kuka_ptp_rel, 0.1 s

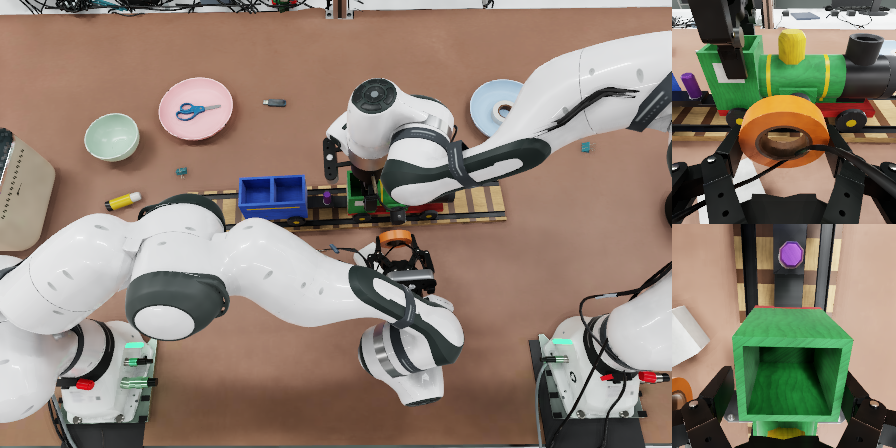R joints 7 30 49 -116 -31 131 -19, 349 -50 105, 1 -2 -100, 100 6 1, 84. L joints -68 58 -33 -91 98 81 -143, 235 -110 85, 96 6 -26, 6 -100 -1, 73. Camera -94 16 1035, 36 1 -93, -1 -100 -1

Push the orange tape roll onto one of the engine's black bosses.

R: PTP_REL {A1 -0.19, A2 0.09, A3 0.21, A4 0.01, A5 -0.20, A6 -0.06, A7 0.14}
L: PTP_REL {A1 0.21, A2 0.08, A3 0.38, A4 0.20, A5 0.13, A6 0.49, A7 0.04}
L: GRIP(32.4)
